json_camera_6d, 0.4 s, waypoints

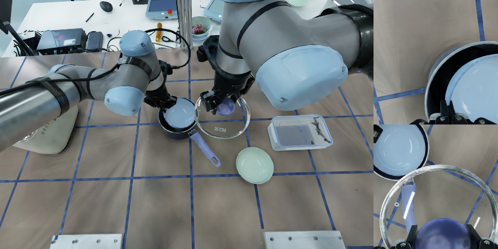R 105 -52 490, 5 42 90, 90 -42 14, 62. L -92 -60 673, 9 42 90, 99 10 -14, 3. Camera 696, -5 -41 -91
{"right": {"position": [0.105, -0.052, 0.490], "rotation": [-0.441, -0.802, 0.403, 0.896, -0.420, 0.145], "gripper": 0.062}, "left": {"position": [-0.092, -0.060, 0.673], "rotation": [0.149, -0.901, 0.408, 0.985, 0.099, -0.141], "gripper": 0.003}}

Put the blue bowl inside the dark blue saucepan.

{"right": {"position": [0.104, -0.052, 0.490], "rotation": [-0.441, -0.802, 0.403, 0.896, -0.420, 0.144], "gripper": 0.021}, "left": {"position": [-0.090, -0.046, 0.702], "rotation": [0.148, -0.901, 0.409, 0.985, 0.098, -0.141], "gripper": 0.000}}
